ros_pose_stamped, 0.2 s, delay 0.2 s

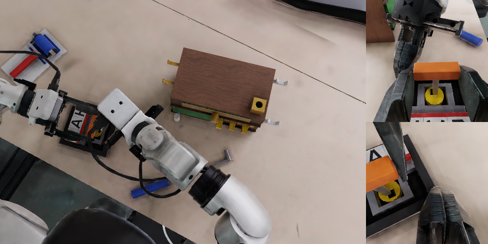R 235 172 22, 16 72 -68, 98 -22 0, 0. L 186 192 56, 20 -93 -29, -98 -22 2, 41. Camera 146 -27 832, 17 10 -98, 50 -87 0
right_pose: {position: {x: 0.2355, y: 0.1716, z: 0.0221}, orientation: {x: -0.714, y: -0.572, z: -0.315, w: 0.251}}
right_gripper: {position: 0.0000}
left_pose: {position: {x: 0.1859, y: 0.1918, z: 0.0562}, orientation: {x: 0.631, y: -0.498, z: 0.461, w: 0.377}}
left_gripper: {position: 0.0414}

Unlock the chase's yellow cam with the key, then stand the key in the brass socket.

right_pose: {position: {x: 0.2324, y: 0.1651, z: 0.0125}, orientation: {x: -0.721, y: -0.575, z: -0.299, w: 0.243}}
left_pose: {position: {x: 0.1867, y: 0.1913, z: 0.0518}, orientation: {x: 0.630, y: -0.497, z: 0.462, w: 0.378}}
left_gripper: {position: 0.0000}
